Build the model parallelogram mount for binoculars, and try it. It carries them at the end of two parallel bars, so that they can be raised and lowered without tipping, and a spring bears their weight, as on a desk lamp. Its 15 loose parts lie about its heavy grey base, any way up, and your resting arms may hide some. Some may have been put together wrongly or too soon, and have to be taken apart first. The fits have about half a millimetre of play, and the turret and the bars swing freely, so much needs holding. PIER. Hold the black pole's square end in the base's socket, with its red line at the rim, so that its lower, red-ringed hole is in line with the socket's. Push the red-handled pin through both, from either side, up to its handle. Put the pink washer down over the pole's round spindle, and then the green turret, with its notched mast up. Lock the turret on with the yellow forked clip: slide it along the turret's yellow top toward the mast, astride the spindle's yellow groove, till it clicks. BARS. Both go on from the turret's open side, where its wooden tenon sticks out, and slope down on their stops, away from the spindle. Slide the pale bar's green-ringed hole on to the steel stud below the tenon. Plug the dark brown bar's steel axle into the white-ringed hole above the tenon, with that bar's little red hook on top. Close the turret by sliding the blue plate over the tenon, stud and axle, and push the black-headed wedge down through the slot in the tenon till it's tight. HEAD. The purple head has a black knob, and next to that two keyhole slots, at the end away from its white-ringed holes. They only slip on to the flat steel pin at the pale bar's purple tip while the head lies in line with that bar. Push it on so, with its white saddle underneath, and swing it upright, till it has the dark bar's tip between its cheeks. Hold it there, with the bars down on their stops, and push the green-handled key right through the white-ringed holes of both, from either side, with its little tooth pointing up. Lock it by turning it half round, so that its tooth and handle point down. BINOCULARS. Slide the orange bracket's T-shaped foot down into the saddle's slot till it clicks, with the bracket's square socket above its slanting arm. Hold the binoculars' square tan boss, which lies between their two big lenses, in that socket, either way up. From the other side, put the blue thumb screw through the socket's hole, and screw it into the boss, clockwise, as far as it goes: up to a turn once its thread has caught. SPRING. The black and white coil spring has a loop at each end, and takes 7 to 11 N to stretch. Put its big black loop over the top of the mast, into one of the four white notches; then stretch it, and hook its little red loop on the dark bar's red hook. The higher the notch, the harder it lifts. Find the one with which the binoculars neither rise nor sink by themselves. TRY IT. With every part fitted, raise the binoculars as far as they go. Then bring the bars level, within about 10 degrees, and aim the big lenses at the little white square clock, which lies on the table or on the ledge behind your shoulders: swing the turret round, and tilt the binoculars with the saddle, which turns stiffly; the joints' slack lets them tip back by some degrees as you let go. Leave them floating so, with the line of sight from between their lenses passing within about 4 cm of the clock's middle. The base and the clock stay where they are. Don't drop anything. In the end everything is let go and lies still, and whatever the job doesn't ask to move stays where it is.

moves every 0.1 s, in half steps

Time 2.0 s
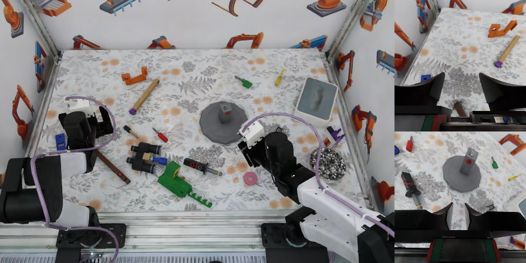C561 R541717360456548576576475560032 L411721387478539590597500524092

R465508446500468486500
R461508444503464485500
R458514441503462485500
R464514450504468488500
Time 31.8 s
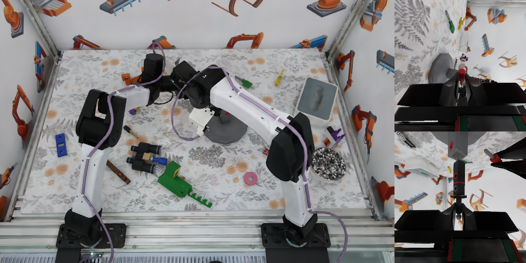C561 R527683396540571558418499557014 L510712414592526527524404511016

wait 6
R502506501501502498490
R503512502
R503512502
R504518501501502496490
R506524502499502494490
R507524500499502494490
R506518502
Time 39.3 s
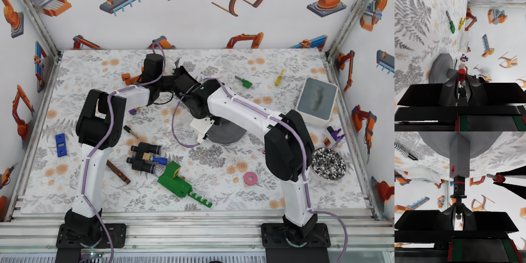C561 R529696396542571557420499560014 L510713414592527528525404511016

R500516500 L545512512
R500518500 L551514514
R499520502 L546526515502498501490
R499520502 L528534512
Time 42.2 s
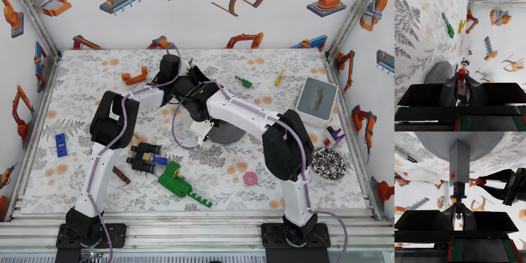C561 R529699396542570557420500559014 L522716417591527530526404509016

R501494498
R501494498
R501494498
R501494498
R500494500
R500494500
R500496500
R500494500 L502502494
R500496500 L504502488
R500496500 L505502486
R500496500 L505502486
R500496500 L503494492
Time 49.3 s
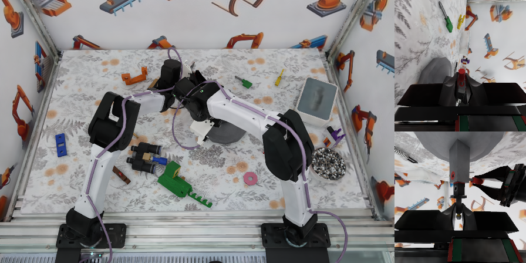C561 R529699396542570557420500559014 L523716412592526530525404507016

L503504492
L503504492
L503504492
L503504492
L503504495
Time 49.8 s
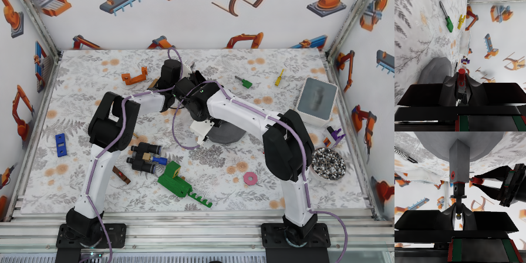C561 R529699396542570557420500559014 L523716411592527530526404508016

L503504495
L503504495
L503504495
L503502495
L502502497
L502502497
L502502497
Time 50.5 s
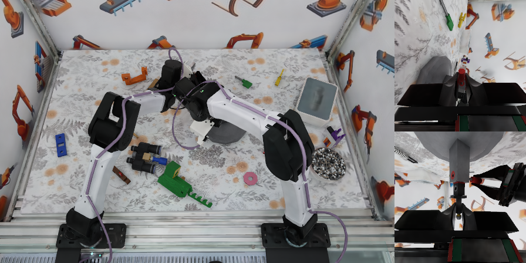C561 R529699396542570557420500559014 L524716410592528528526404509016

hold
L497502508
L496502509
L496502509
L496500509
L498502503502498501490
L500502500500500500490
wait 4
R500500500500500500514
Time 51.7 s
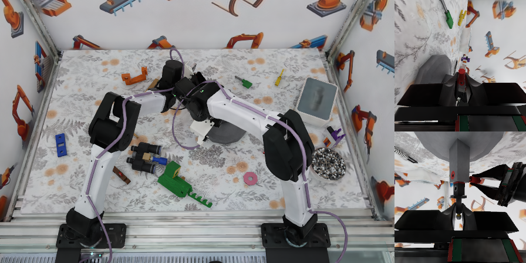C561 R529699396542570557420500559014 L524716409592528527526404509016

R500500500500500500514
R500500500500500500512
R497508498
R494514498
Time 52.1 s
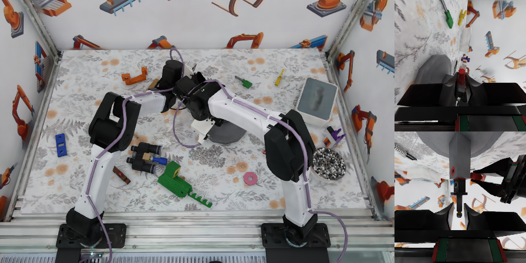C561 R530697397543569559420499560027 L525716409592528527526404509016

R494514498
R491508491
R488502486
R483494483
R482490477
R476480461492498497500
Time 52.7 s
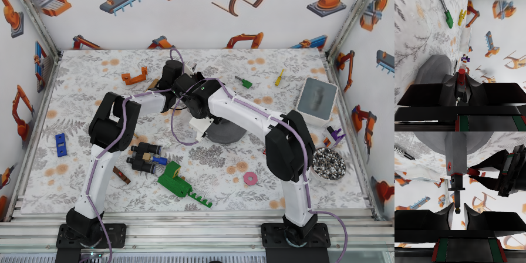C561 R528694397542569560421495561027 L525716409592528527526404509016

R467470445491498496500
R476478451489498495500
R491496464489498492500
R507518476488500489500
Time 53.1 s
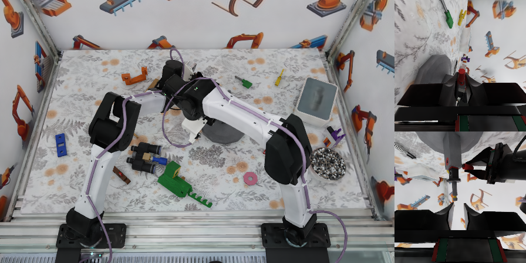C561 R523689392539569561420493560027 L525716409592528527526404509016

R510520482488500489500
R507520483490500490500
R506520485490498490500
R504518488491498491500
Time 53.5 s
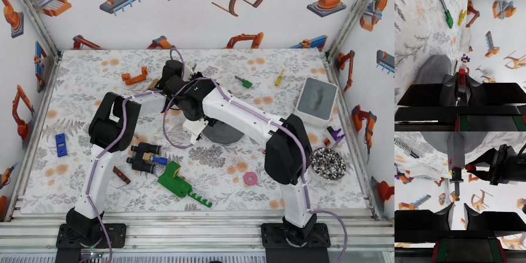C561 R524689391541569560420495560027 L525716409592528527526404509016

R504518491492500494500
R502516494493500495500
R501516496495500497500
R500514497
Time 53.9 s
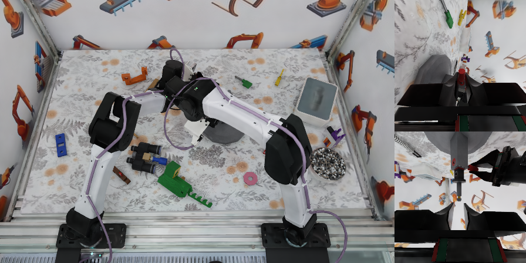C561 R525689391542569558420497560027 L525716409592528527526404509016

R498514499
R496512499
R494508501
R496508502
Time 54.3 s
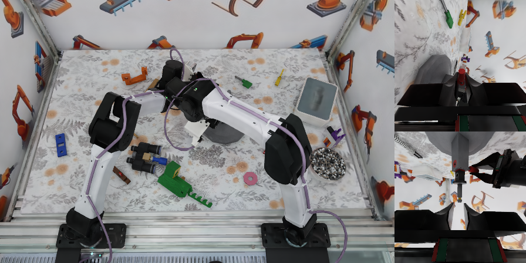C561 R525690390542570558420498561027 L525716409592528527526404509016

R497506500
R497502500
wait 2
L501502496
L502502490
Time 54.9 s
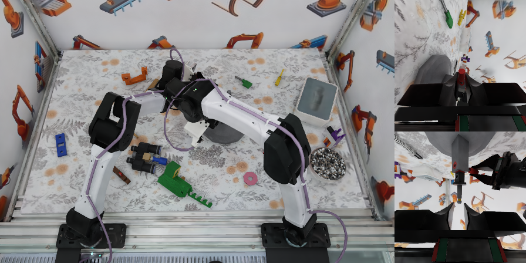C561 R525691390543570557420499560027 L525716409592527527526404508016

L503502485
L504502481
L504504476
L504504476497498505490
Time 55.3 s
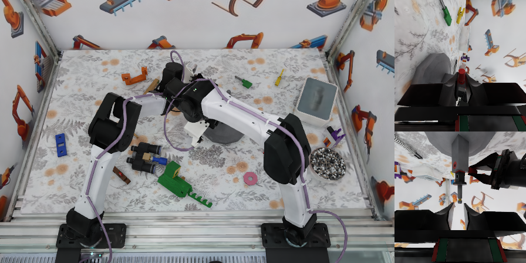C561 R525691390543570557420499560027 L525716407593526527525403507016

L503502478497496505490
L503504478497496505490
L504504481
L505504482495502504490
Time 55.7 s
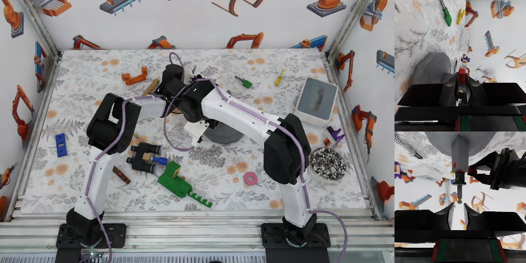C561 R525691390543570557420499560027 L525716407592526530525403507016

L505506482495504504490
L505504482495504504490
L505504482495504504490
L505504482495504504490
L505506482495504504490
L504504483495504504490
L504504483496504502490
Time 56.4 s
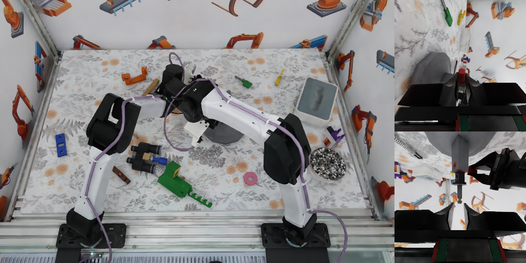C561 R525691390543570557420499560027 L525716407591527531526404508015

L504504483496504502490
L506504485497506500490
L506504485497506500490
L506504485496508499490
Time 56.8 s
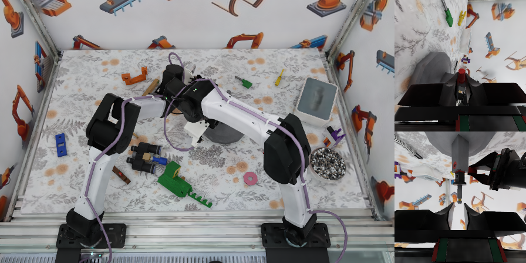C561 R525691390543570557420499560027 L525716407591528532527404508015

L506504485496508499490
L504504483496508499490
L506504485498508499490
L506504485498506499490
L506504485496506499490
L508504479496506499490
L511506474496506499490
L511506474496508499490
L510508475494510498490
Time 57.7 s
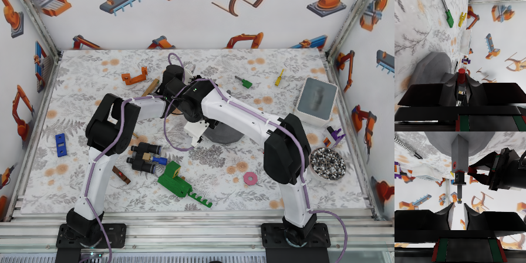C561 R525691390542570557420499560027 L525716407590529533527404508015

L511508474491510496490
L511506474492514497490
L511506474496516499490
L509504477500512500490
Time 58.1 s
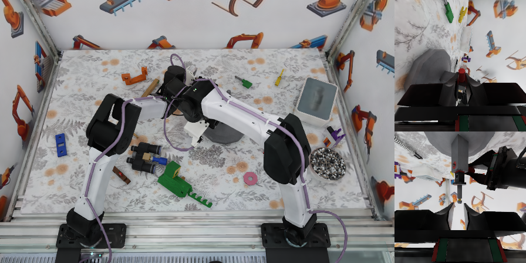C561 R525691390542570557420499560027 L526716404591529530527404509016

L501502491504504501490
L501502491501500498490
L500504490498498499490
L501504491495502497490
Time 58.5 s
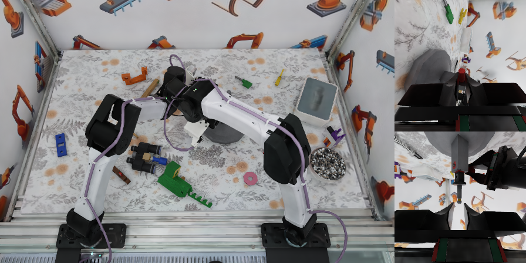C561 R525691390542570557420499560027 L526716404590529532527404509015

L504506491491508496490
L504506491494508498490
L504504491497508498490
L504504491497508498490
L504504491497508498490
L504504491497508498490
L504504491497508498490
L504504491497508498490
L504504491497508498490
L504504491497508498490
L504504491497508498490
L504504491497508498490
L504504491497508498490
L504504491497508498490
L504504491497508498490
L504504491497508498490
L502504494498506499490
L501502498500502500490
L501502498500502500514
L501502498500502500514
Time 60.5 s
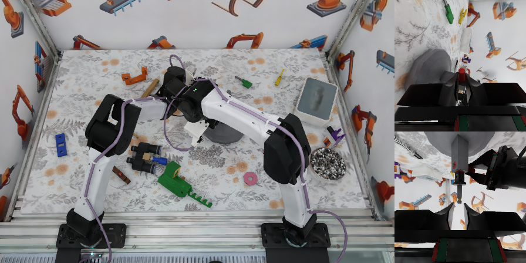C561 R525691390542570557420499560027 L526716403590529531528404509022

L501502498500502500512
L491496516
L492496514
L492496514
L485494511
L477492508
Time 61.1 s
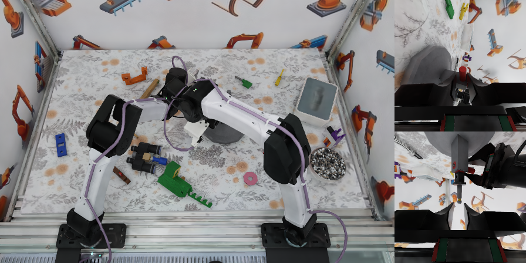C561 R525691390542570557420499560027 L527717402591530529529405509028

L469490505
L464484502
L458478500
L457478499
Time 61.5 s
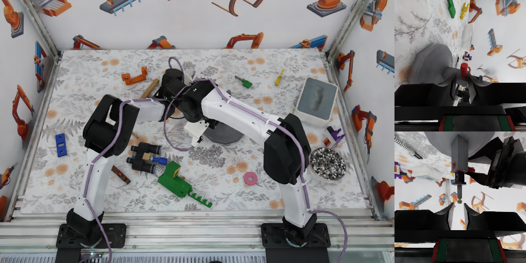C561 R525691390542570557420499560027 L523717401591530529528405509029

L460478501
L466478503
L471470504506498499500
L471466504507498497500
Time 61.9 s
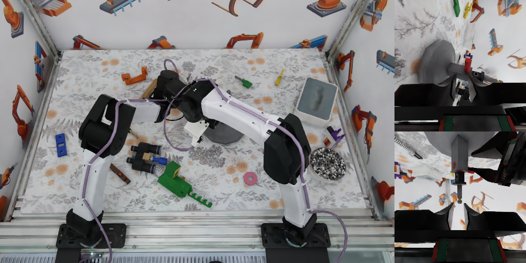C561 R525691390542570557420499560027 L520718399591532528529405512029

L471462504508496496500
L471460514509494497500
L475458529514490498500
L478454538517488497500
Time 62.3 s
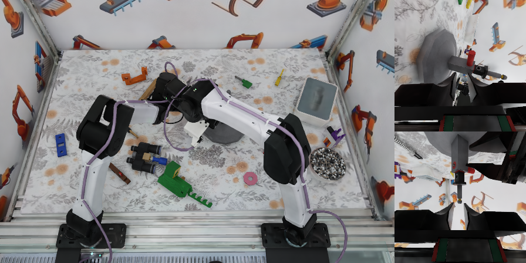C561 R525691390542570557420499560027 L519719395592532523530406514029

L480456540517486497500
L479456541517484497500
L479456541517484497500
L483462539515486496500
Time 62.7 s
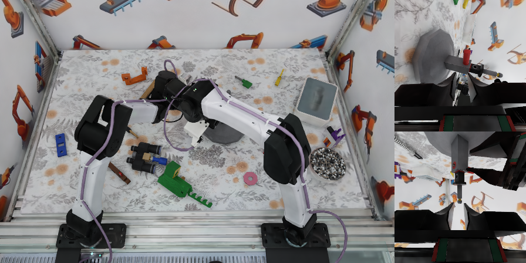C561 R525691390542570557420499560027 L518715395592530524529405511029

L484476537513486499500
L489492529507490500500
L496500517504494501500
L501498508
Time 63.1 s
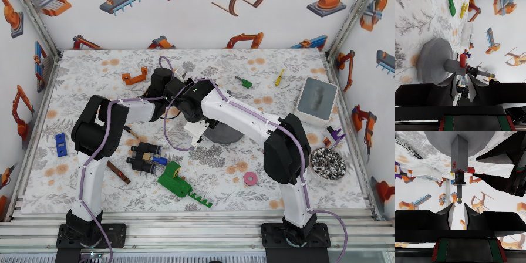C561 R525691390542570557420499560027 L516713399591530529528405510029

L504498505
L503498502
hold
hold
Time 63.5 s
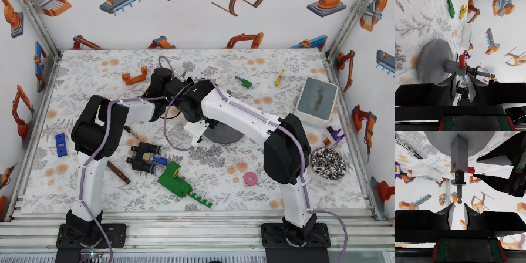C561 R525691390542570557420499560027 L516713399591529530528404509029

R514498476498502503540
R530494450495504507540
R544492426491510516529
R553476413492516526506
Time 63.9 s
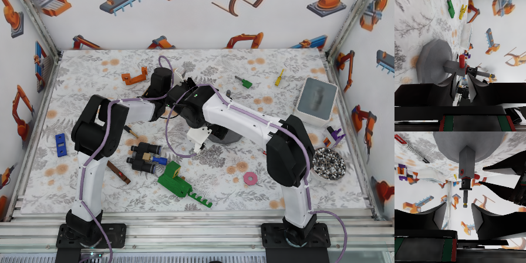C561 R528694385543573554421500562070 L516713400591529530528404509029

R552466422494518530500
R556476420489522534500
R557494415482526533500 L501504498
R558506414476528537500 L501504498
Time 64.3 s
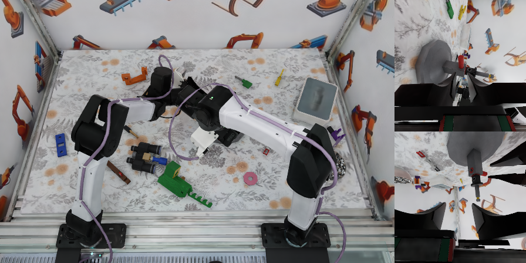C561 R533690375534580548428489569071 L516712400591529530528404508029

R558508414475530539500 L501504498
R556512420476532542500 L501504498
R555514424476534542500 L500506497
R548522428476534542500 L500506497
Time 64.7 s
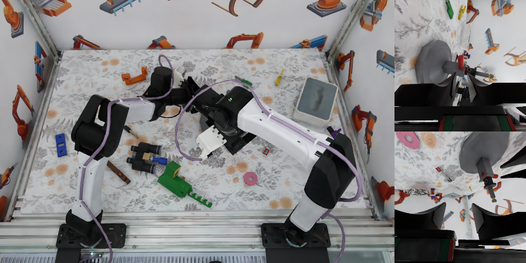C561 R540692366524590537441484579071 L516712400591529530528404508029

R542526429476534542500 L500506497
R535530432476534544500 L500506497
R529530435478534546500 L500506497
R520530440481534548500 L500506497
